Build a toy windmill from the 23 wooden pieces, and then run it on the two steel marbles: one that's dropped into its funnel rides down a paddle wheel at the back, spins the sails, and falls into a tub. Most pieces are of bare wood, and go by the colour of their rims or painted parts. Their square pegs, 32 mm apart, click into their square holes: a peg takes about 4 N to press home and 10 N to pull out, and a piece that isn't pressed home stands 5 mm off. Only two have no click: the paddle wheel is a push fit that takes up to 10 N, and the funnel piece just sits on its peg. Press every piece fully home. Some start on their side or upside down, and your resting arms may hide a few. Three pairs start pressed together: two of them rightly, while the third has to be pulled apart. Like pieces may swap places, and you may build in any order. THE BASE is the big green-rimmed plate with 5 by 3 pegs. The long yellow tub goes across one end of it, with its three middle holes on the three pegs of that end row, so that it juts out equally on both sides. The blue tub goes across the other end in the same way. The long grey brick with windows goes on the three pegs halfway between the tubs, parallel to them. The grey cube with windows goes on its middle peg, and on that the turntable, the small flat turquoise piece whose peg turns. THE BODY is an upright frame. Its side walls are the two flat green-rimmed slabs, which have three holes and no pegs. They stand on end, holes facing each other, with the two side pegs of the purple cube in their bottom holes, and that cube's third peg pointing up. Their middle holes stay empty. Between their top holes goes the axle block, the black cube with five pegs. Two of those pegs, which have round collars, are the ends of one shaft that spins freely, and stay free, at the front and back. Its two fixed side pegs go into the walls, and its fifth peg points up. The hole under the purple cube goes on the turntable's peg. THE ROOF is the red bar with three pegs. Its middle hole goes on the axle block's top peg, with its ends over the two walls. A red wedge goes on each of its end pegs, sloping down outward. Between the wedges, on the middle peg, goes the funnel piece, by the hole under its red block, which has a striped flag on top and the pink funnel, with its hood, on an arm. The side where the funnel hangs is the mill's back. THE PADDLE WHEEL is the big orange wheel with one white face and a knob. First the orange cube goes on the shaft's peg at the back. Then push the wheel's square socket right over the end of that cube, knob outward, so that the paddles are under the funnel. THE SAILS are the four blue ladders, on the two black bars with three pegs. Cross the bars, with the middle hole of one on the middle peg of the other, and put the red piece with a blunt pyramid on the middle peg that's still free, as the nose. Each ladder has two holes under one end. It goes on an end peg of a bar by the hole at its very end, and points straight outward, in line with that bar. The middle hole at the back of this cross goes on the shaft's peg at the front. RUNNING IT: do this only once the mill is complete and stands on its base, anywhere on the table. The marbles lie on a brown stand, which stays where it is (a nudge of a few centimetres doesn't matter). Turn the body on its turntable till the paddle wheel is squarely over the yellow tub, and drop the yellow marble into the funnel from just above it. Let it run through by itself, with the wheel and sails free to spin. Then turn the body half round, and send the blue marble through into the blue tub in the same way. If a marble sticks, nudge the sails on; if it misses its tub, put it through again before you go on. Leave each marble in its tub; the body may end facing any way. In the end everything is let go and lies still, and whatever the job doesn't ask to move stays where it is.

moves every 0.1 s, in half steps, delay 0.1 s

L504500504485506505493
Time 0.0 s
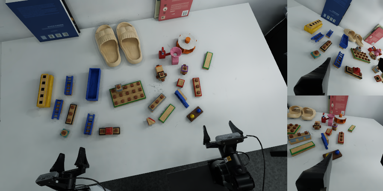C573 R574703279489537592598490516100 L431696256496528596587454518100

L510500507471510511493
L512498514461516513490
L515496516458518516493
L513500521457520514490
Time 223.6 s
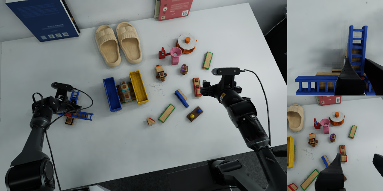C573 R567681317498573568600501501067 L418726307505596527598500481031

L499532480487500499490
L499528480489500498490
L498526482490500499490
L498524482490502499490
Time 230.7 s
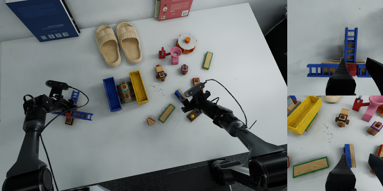C573 R547717315459569560583501556049 L417715305506596527598500480047

R500510489
R501510490
R501510490
R500510492
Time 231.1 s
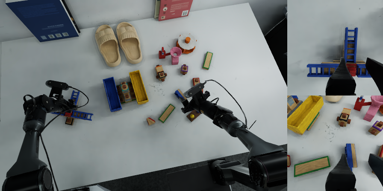C573 R546717315458569559582501557049 L417715305506596527598500480047

R501508493
R501504496
hold
hold
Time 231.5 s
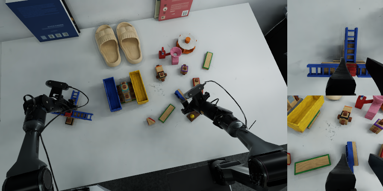C573 R547718314458570558582501557049 L417715305506596527598500480047

hold
R492516509
R485532519
R482538525
R483532527
R483522527506500503500
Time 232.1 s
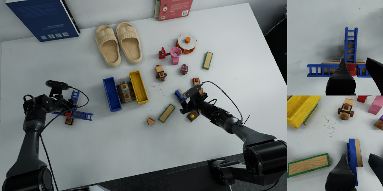C573 R546725315459572556582502557049 L417715305506596527598500480047

R484516526506500503500
R487506520506500503500
R491496516
R491492513504500501461
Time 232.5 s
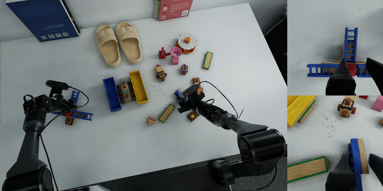C573 R545729317459571557582502557049 L417715305506596527598500480047

R492490512504500501461
R492490512504500501476
R493492510504500501487
R495492509503500503488
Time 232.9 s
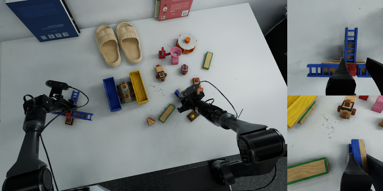C573 R544729318459571557582502557023 L417715305506596527598500480047

R496494504501500501488
R499478501
R500460500
R504450498
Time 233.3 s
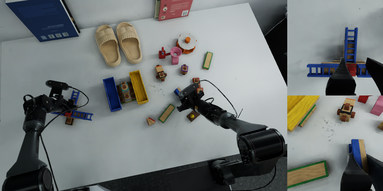C573 R544727319458570558582502557023 L417715305506596527598500480047

R506448497
R507468496
R508486497
R508494500
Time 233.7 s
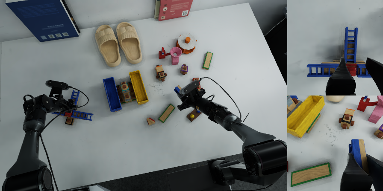C573 R543720318457569558582503558023 L417715305506596527598500480047

R508496500
R509496503
R509496503
R507496501
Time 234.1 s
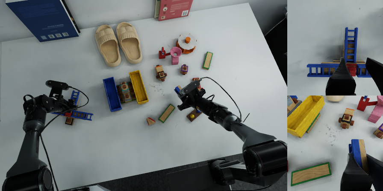C573 R543720318457570558582502558023 L417715305506596527598500480047

R506498500
R504498501
hold
hold
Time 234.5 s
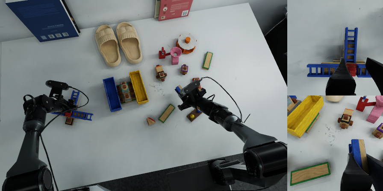C573 R544720318458570558582502557023 L417715305506596527598500480047

hold
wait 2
R505502513494516500490
R509502522490530502490
R514500526487540505490
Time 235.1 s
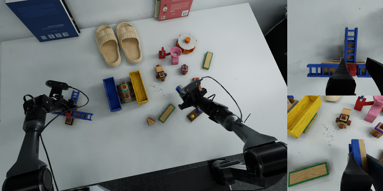C573 R545719320461571559584501554023 L417715305506596527598500480047

R509498522485544508490
R506498511482546511490
R503498506481546512490
R497498494478544515490
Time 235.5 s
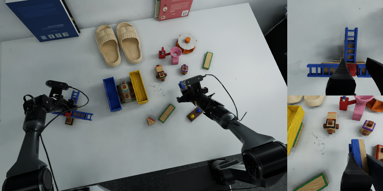C573 R547718324474574562595507532023 L417715305506596527598500480047

R491494486477542516490
R484492477474538519490
R478492468472536521490
R467492459471532522490
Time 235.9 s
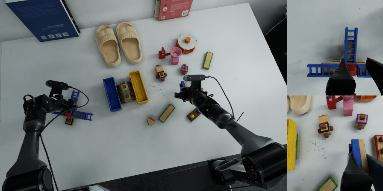C573 R546717322482580558598518506023 L417715305506596527598500480047

R462492453468528522490
R456490445467526524490
R450490439466524525490
R441490431463520525490
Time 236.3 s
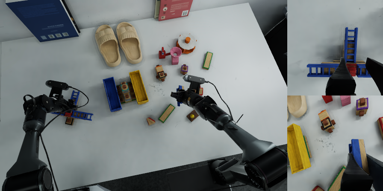C573 R542715317482585549595527488023 L417715305506596527598500480047

R438488429461518527490
R454492449472512518490
R454492446472508518490
R448490441471506519490
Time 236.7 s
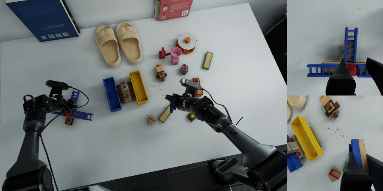C573 R533713307475590534589536472023 L417715305506596527598500480047

R453490448474504516490
R448486441472504518490
R444484437468502520490
R450486442471502517490
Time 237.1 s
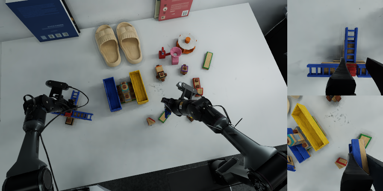C573 R526710298467592522584539463023 L417715305506596527598500480047

R448484438468500517490
R445484433465500517490
R450488439471500514490
R448488435468498514490
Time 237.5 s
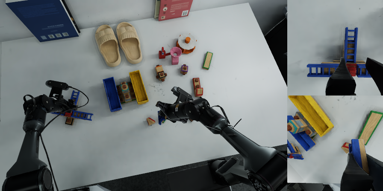C573 R518707290459591507580540456023 L417715305506596527598500480047

R445486430462498514490
R453490439466496512490
R450492437462496511490
R445494430458494510490
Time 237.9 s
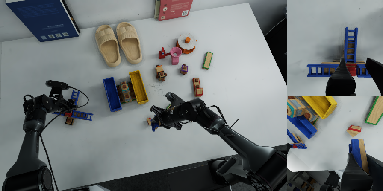C573 R511704282453588495578539451023 L417715305506596527598500480047

R457498443466496507490
R456502442462494506490
R451508441458494504490
R446524441452494502490
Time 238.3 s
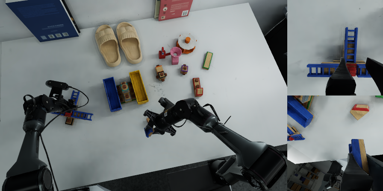C573 R503703273449583477577533445023 L417715305506596527598500480047

R446538444449494496490
R455558455453496492490
R466564466460496490490
R478556474470498491490
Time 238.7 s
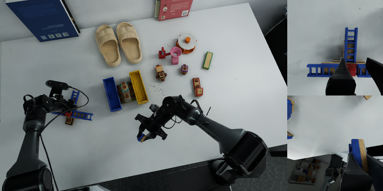C573 R496710267451576457579517441023 L417715305506596527598500480047

R484548479477498492490
R488542483483498495490
R491538483486498495490
R492532485487498496490
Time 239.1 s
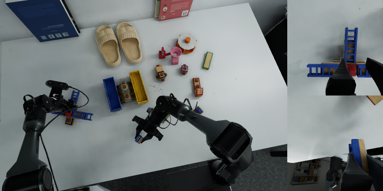C573 R494718265454573449579507439023 L417715305506596527598500480047

R492528485489498498490
R492522488490498499490
R494520486493498499490
R495520487
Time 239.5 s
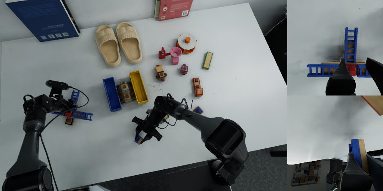C573 R494722265456572447579503439023 L417715305506596527598500480047

R495522487
R495524487
R497518489
R498514487
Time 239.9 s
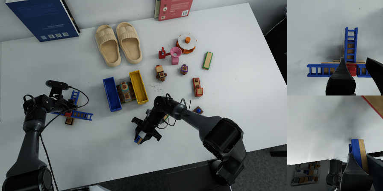C573 R493723265456572446579503439023 L417715305506596527598500480047

R498512487
R498512487
R498512487
R498510487
R500510489
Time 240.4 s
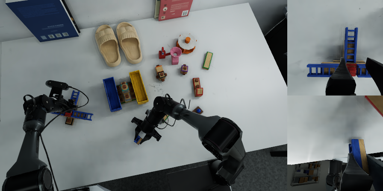C573 R493724265456572446579503439023 L417715305506596527598500480047

R501506493
R501504496
hold
hold
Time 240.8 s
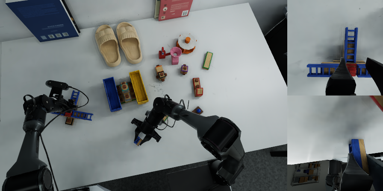C573 R493725263456571445579502439023 L417715305506596527598500480047

hold
R501500499500500500518
R501500499500500500518
R501500499500498500511
hold
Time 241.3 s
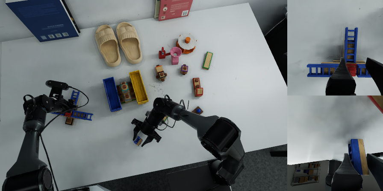C573 R493725263456571445579501439039 L417715305506596527598500480047

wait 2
R513458521
R528418537500502500500
R525426532
R518452522
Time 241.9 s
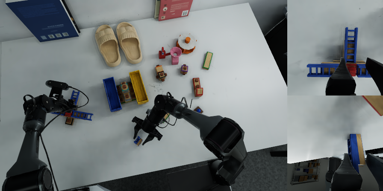C573 R494721264456570444580502440039 L417715305506596527598500480047

R509480508
R506490505
R504490507
R504490507
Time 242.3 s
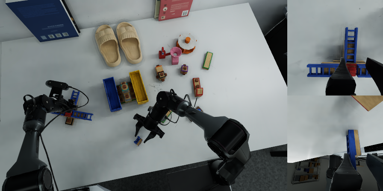C573 R496716267456570444579501439039 L417715305506596527598500480047

R503490506
R502494504
R500496503
hold
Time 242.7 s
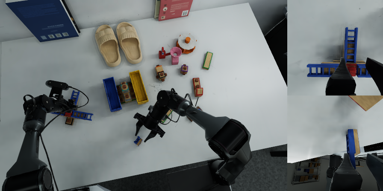C573 R496715267456571445579502439039 L417715305506596527598500480047

hold
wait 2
R509506517505512494500
R518512533509526487500
R527518547511536483508
